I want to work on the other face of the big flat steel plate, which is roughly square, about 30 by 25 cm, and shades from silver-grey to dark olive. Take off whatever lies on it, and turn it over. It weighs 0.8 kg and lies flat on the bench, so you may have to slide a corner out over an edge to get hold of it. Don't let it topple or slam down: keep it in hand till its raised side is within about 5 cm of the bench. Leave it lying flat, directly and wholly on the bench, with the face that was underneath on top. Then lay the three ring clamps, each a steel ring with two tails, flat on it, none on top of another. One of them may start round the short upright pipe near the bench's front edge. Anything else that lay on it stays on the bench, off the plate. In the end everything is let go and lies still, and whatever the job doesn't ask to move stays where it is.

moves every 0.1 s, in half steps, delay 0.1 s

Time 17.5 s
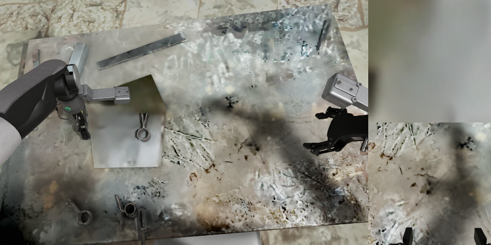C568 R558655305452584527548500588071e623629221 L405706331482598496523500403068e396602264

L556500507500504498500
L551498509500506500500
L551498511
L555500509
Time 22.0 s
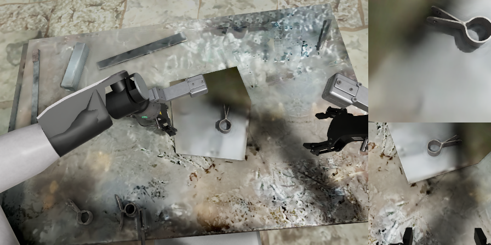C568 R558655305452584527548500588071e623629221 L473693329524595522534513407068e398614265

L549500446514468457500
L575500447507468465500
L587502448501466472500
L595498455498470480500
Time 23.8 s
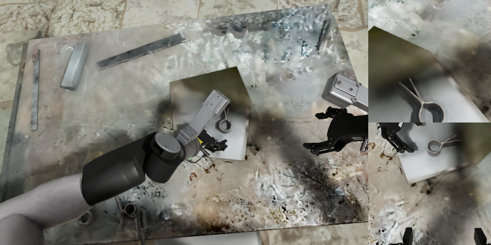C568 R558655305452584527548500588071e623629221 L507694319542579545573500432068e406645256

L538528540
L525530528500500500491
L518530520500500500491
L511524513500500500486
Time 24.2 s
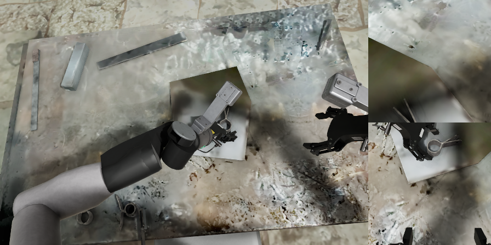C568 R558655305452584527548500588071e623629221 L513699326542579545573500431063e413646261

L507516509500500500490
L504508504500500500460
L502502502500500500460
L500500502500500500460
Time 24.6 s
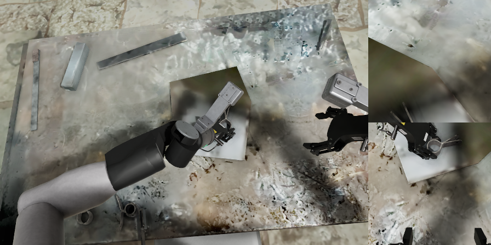C568 R558655305452584527548500588071e623629221 L514702328542579545573500431039e415647262

L500500502500500500465
L500500502500500500465
L500500500500500500465
L500484500
L500468500
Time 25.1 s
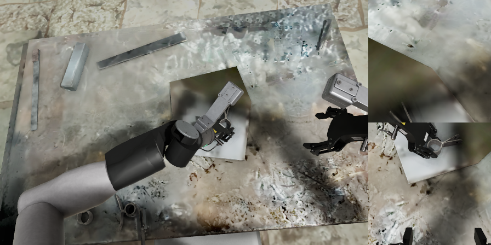C568 R558655305452584527548500588071e623629221 L514702328542579544573500431036e415647262

L502444502
L502432502
L502440504
L502456502e495476516
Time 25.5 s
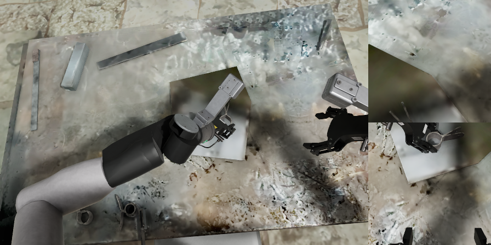C568 R558655305452584527548500588071e623629221 L514692328542579544573500431036e415645263

L502478500e495480512
L500488504
hold
hold
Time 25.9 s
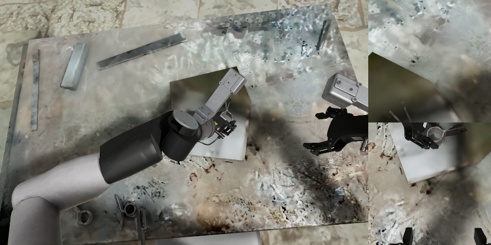C568 R558655305452584527548500588071e623629222 L515688328542579544573500431036e413642264

hold
R482506518500504500500 L474498500500498500490
R464512537502508502500 L450498501500494500490
R449514551504512502500 L421496505500490500490
R440512561504516502500e496490566 L407496501500490500490
R423512575506518505500e490488583 L389496504500488500490
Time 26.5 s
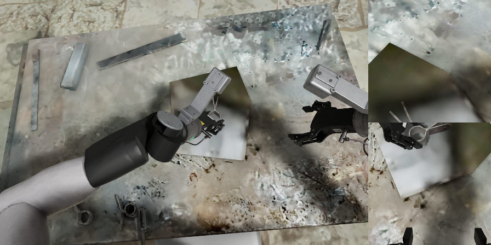C568 R550658312453583531555500584071e622628229 L504688328540579546575500434036e406640260

R420516587508520503500 L379496505500486500490
R409516594508522505500 L375496504500486500490
R402514599508522505500 L375496504500486500490
R396518601508522505500e427540614 L373496504502486500490
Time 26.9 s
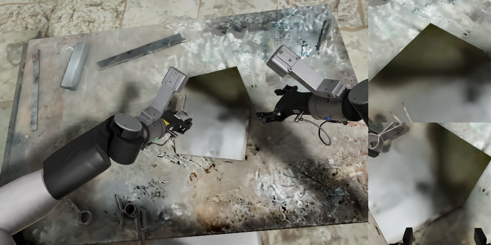C568 R535663328456580541567499574071e617629246 L480687329536579549581500441036e392635249

R393520594508522505500 L373496504502486502490
R396528585504524504500 L373496502500486502490
R394538577501526506500e390554576 L375494504500486500490
R395550571499530506500e391538566 L373496506500486500490
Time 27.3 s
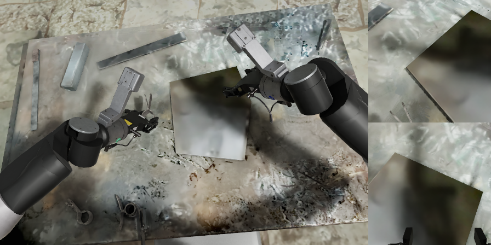C568 R514669350464577553582498557071e596642266 L453685330532579553586500449036e380626234

R401554569498532502500 L371498506500484502490e474472437
R404558559496532502500 L369498504500484502490e479474440
R407558552496532502500 L373498502498484500490
R424550541498528502500e401504531 L369498504500484502490
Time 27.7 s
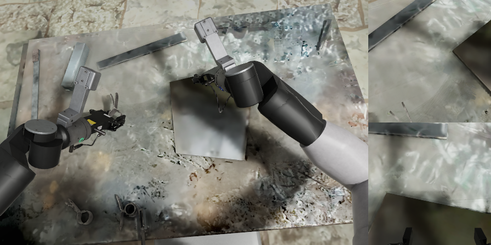C568 R499679362476577560593499538071e577647275 L432685331527579555590500456036e376620224

R437542534498524502500e415494524 L371496506500486502490
R461528527498516498500 L373498502500486502490
R468520517498510498500 L373496504500484502490
R485508511 L391496504500488500490
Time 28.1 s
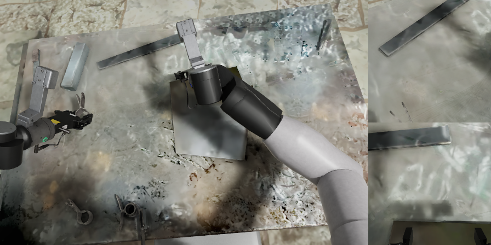C568 R489687368485578561597500523071e562648279 L408684332522579557594500465036e374614217

R494502503 L407496503500490500490
L433496504500492500490
L453496504502494502490
L478496502
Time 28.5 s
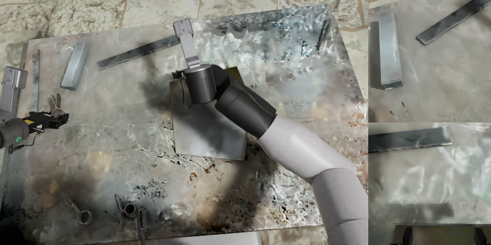C568 R487688369486578561598500522071e559648279 L392684332518579558596500471036e373611215

L490498499
hold
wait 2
R497512516496500500500
R493526529490500499500
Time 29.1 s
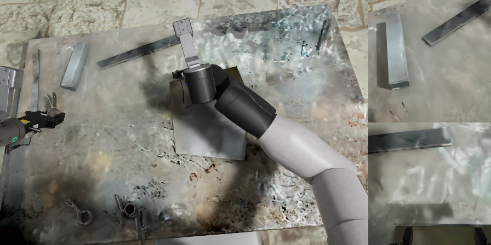C568 R487688370486578561598500522071e558647280 L390683332517579559596501471036e373611214

R492542543484500497500
R491548551482498494500
R494548544486500495500
R497542532492500497500
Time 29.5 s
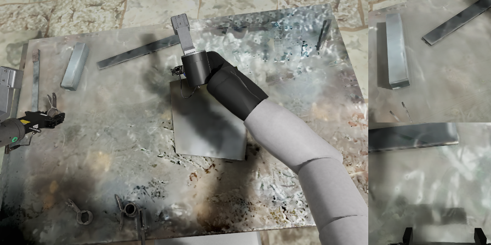C568 R485698379488585552597500523071e548640284 L390683332517579559596501471036e373611214

R499538514
R504532504
R500522500
R498514498
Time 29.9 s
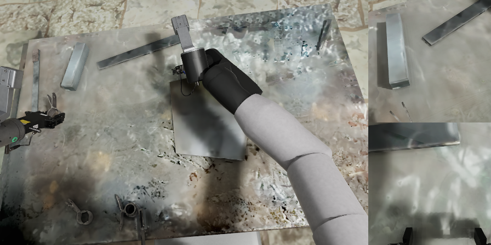C568 R485704381488585551597500523071e543637285 L390683332517579559596501471036e373611214

R501510490
R504508482
R507510471
R507510465
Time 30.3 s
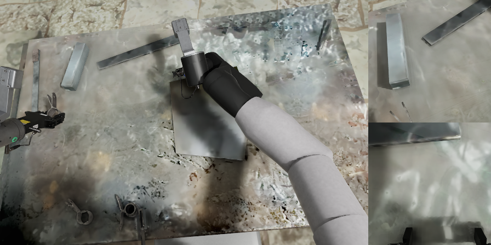C568 R486705379488585551597499523071e545639284 L390683332517579559596501471036e373611214

R510512457e545524490
R512512453498498500500e549524489
R517512449498496498500
R515512445498494500500
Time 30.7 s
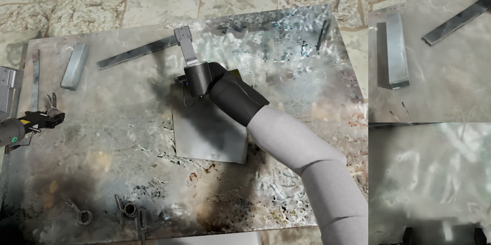C568 R487705372488585552597499523071e553643282 L390683332517579559596501471036e373611214

R517512443496494502500
R520512442
R520512442498496500500
R518512439
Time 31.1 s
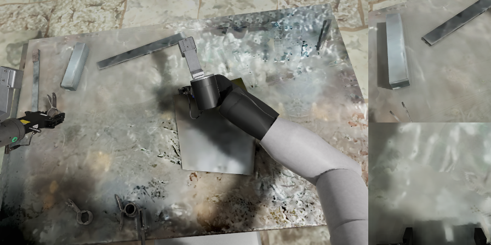C568 R491705362487585551597499526071e562648278 L390683332517579559596501471036e373611214

R520510442496496500500
R520512442496496500500
R520510442498496500500e535528465
R520510440496496502500e536528463
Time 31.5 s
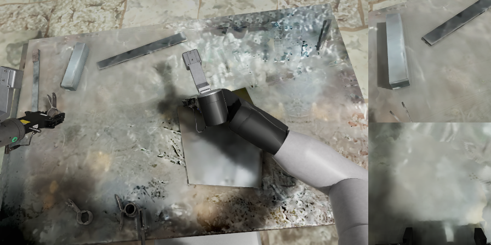C568 R494705352486585551596499528071e570652273 L390683332517579559596501471036e373611214

R520512440496496502500
R521510442498496500500
R521510442498496500500
R521510442496496500500
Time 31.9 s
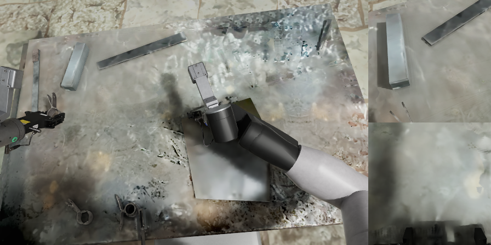C568 R498705342484585551595500531071e576656267 L390683332517579559596501471036e373611214

R523510442496496500500
R523510442496494500500
R523510442
R523510442498496500500
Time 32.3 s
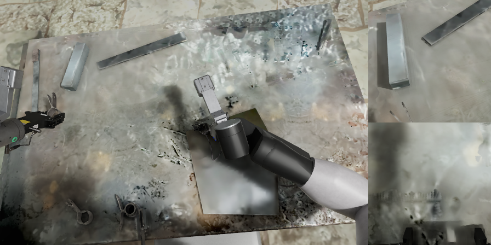C568 R502705331483585550594500534071e584657261 L390683332517579559596501471036e373611214

R523510442
R524510440496496500500
R524510440496494498500
R523510442496494500500
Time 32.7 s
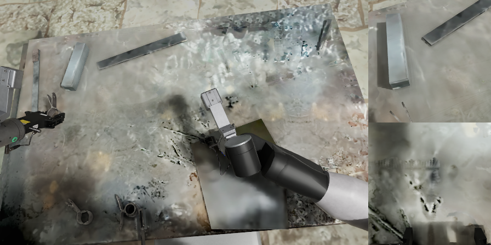C568 R506705321481585549593500536071e591656255 L390683332517579559596501471036e373611214

R525510442
R525508442498496498500
R525506442
R523504444496496500500
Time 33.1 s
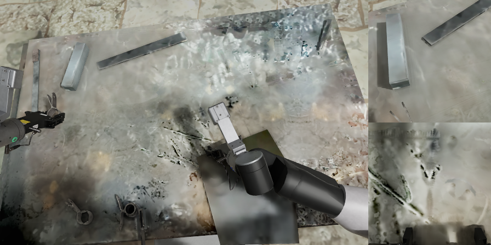C568 R510705313480585549593500538071e597655251 L390683332517579559596501471036e373611214

R518504459
R513502471
R507500485
R503500490
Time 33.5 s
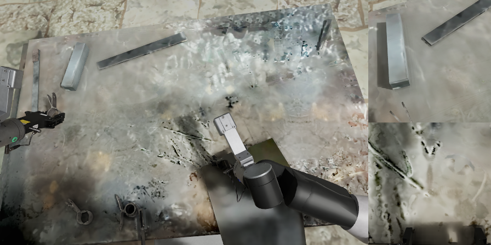C568 R513705306480585548592500539071e602653247 L390683332517579559596501471036e373611214

R500498498
R498498502
R498498502
hold
